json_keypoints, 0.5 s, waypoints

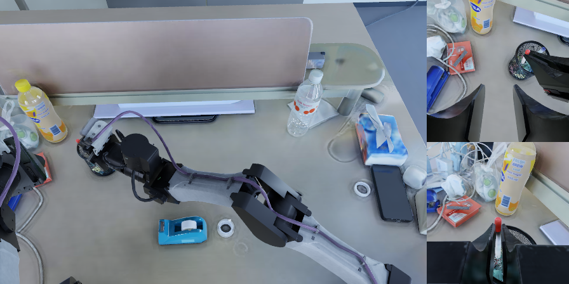R 365 344 127, 46 88 10, 87 -47 17, 7. L 265 405 208, 90 15 -41, 23 -96 15, 36. Camera -78 43 762, 56 -2 -82, -4 -100 0
{"right": {"points": [310.1, 238.0, 115.5, 353.3, 350.4, 125.0, 376.8, 337.7, 129.6]}, "left": {"points": [157.2, 387.2, 257.7, 271.5, 378.1, 212.6, 258.7, 431.9, 204.1]}}

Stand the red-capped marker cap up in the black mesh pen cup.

{"right": {"points": [308.2, 238.3, 106.7, 356.4, 348.1, 118.1, 373.5, 338.4, 121.5]}, "left": {"points": [157.3, 387.2, 257.8, 271.5, 378.2, 212.7, 258.9, 431.6, 204.2]}}
